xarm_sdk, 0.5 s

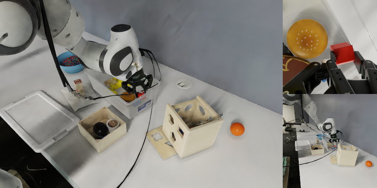R 642 85 43, 23 -6 -97, 74 -64 21, 37. Camera 89 -397 661, 58 50 -64, 65 -76 -1
arm.set_servo_cartesian([642.1, 85.1, 42.6, 167.7, -6.1, 50.2])
arm.set_gripper_position(356)

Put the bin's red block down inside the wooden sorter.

arm.set_servo_cartesian([641.3, 84.6, 42.6, 167.9, -5.7, 50.2])
arm.set_gripper_position(2)
